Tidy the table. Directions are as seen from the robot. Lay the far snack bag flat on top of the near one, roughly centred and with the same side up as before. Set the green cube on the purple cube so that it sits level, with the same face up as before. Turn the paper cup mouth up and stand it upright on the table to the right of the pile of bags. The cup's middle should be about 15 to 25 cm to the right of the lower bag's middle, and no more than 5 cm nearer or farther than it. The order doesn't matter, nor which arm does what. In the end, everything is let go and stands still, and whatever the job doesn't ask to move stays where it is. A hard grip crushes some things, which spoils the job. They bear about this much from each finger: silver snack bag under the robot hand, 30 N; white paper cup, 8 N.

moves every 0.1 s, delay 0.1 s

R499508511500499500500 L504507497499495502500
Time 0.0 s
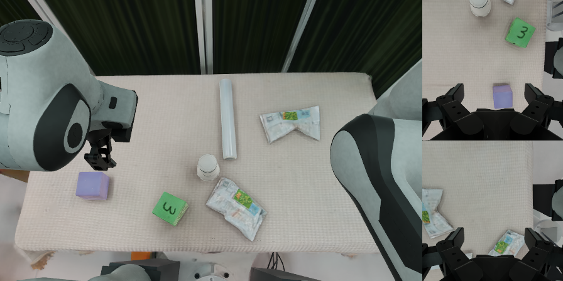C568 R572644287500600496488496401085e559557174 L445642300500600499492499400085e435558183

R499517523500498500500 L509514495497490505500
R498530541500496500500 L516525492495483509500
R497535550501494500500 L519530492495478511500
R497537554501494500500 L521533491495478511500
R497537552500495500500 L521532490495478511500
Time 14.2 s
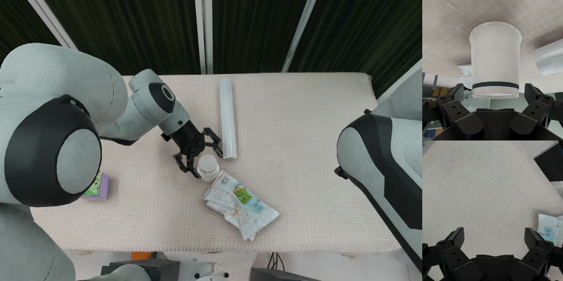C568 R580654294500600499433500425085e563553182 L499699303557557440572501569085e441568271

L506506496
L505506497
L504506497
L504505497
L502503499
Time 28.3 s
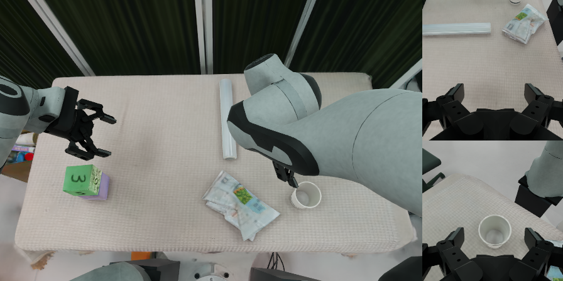C568 R562674289545571445423500437085e557554234 L435663314563578498498500400085e437549223

hold
hold
hold
hold
hold
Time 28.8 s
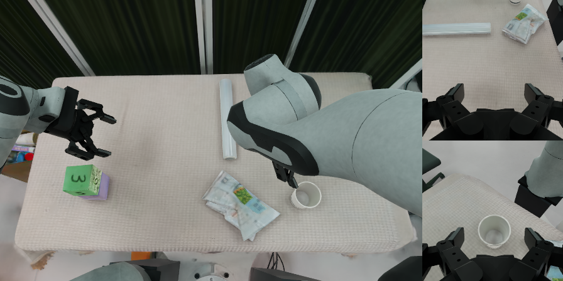C568 R562674289545571445423500437085e557554234 L435663314563578498498500400085e437549223

hold
hold
hold
hold
hold
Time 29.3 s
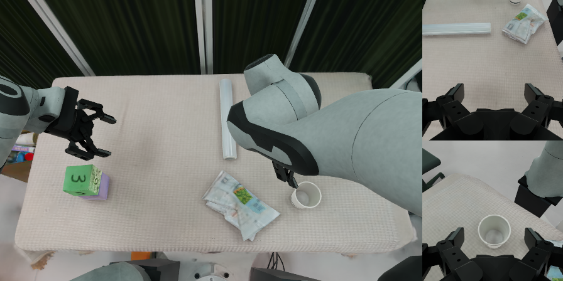C568 R562674289545571445423500437085e557554234 L435663314563578498498500400085e437549223

hold
hold
hold
hold
hold
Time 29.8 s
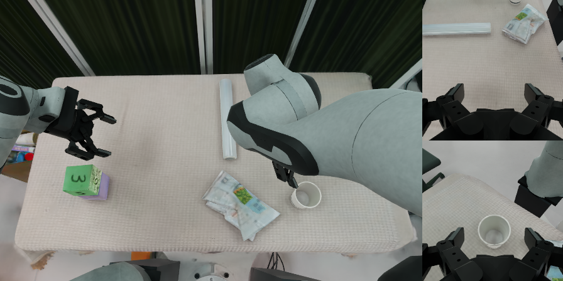C568 R562674289545571445423500437085e557554234 L435663314563578498498500400085e437549223

done
